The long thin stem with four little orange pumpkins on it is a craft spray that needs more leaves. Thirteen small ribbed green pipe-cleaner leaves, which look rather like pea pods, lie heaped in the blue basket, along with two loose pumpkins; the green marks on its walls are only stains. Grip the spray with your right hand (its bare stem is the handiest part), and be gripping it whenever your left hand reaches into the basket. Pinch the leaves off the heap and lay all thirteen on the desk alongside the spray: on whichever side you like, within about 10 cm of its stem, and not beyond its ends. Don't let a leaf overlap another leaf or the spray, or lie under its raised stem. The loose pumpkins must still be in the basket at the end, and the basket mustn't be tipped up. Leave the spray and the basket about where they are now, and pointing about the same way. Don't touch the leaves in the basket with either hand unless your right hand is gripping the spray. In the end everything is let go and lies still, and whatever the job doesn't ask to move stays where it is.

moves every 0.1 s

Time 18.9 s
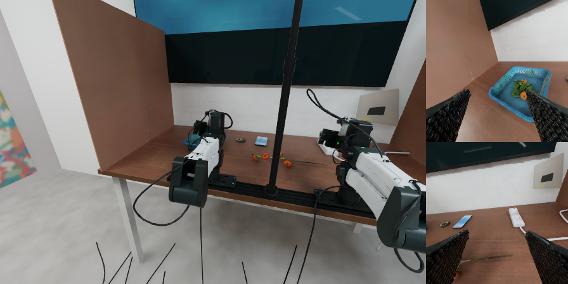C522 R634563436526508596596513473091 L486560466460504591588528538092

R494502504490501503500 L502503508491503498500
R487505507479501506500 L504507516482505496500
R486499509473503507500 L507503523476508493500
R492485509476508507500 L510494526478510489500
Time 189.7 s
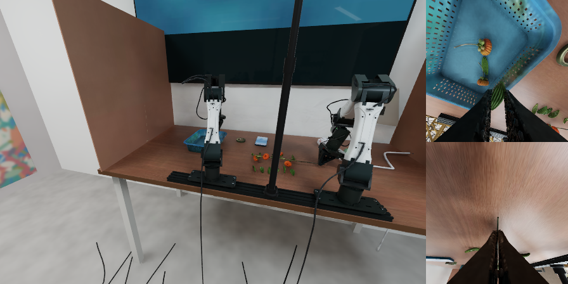C522 R636608446469595503485498401001 L503583512498600496597503526021

L501490499503502500500
L501497499
hold
L500502500
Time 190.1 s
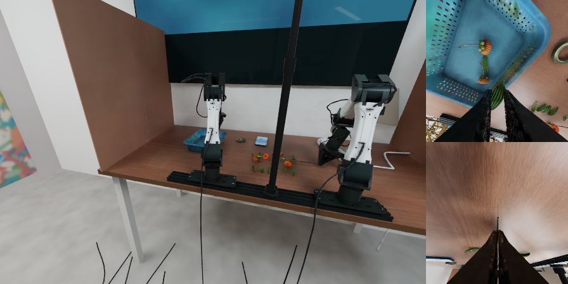C522 R636608446469595503485498401001 L503581512498600498597502524021

L500502500
L500502500
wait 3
L511502495
L522502490
L540500482
L552495479
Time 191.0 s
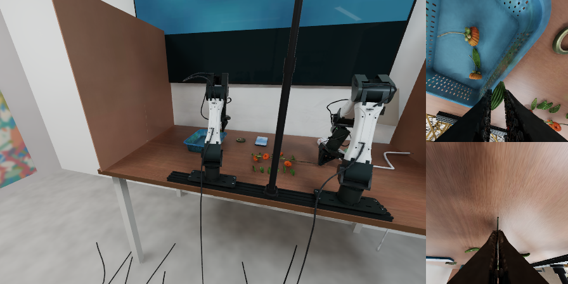C522 R636608446469595503485498401001 L513584507497600495598504520021

L561494475503498499500
L565495473502497499500
L566498471501495499500
L567499471502494499500
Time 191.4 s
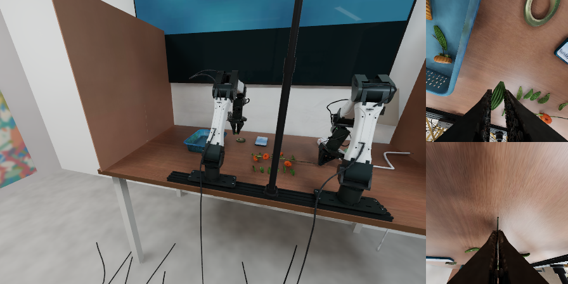C522 R636608446469595503485498401001 L536584497496600496599504516021

L567499470502494499500
L567497470502494499500
L567497471501493499500
L569498475502493499500
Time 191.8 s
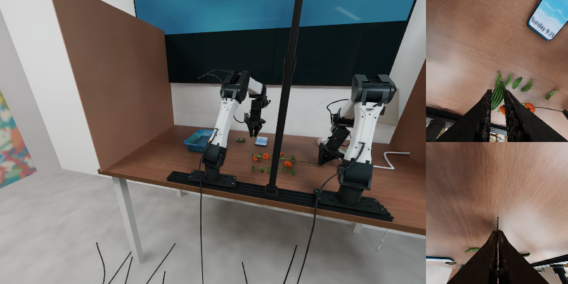C522 R636608446469595503485498401001 L559583485497600499599503514021

L571502477501493499500
L570509474499493500500
L564517476499493500500
L560523479499493500500
